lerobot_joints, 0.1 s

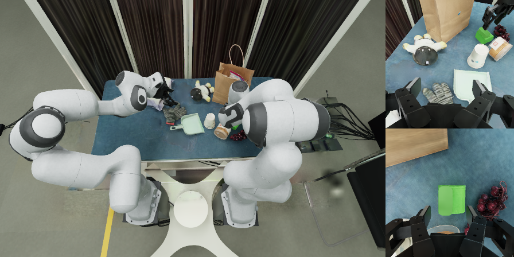R joints -18 1 20 -155 -21 161 12, 429 -235 103, 11 -11 -99, -58 -81 2, 55. L joints -84 -42 83 -154 5 164 22, 474 107 218, 25 -63 -73, -93 -38 1, 80. Camera -196 -7 1159, 46 1 -89, 3 -100 1
{"right_j1.pos": -18.1, "right_j2.pos": 0.7, "right_j3.pos": 19.8, "right_j4.pos": -155.2, "right_j5.pos": -20.8, "right_j6.pos": 160.9, "right_j7.pos": 11.8, "right_grip.pos": 65, "left_j1.pos": -84.3, "left_j2.pos": -41.9, "left_j3.pos": 83.2, "left_j4.pos": -153.7, "left_j5.pos": 4.5, "left_j6.pos": 164.3, "left_j7.pos": 21.8, "left_grip.pos": 94}

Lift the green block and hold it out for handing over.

{"right_j1.pos": -18.1, "right_j2.pos": 9.3, "right_j3.pos": 16.7, "right_j4.pos": -152.4, "right_j5.pos": -30.9, "right_j6.pos": 165.7, "right_j7.pos": 19.1, "right_grip.pos": 65, "left_j1.pos": -84.3, "left_j2.pos": -41.9, "left_j3.pos": 83.2, "left_j4.pos": -153.7, "left_j5.pos": 4.5, "left_j6.pos": 164.3, "left_j7.pos": 21.8, "left_grip.pos": 94}
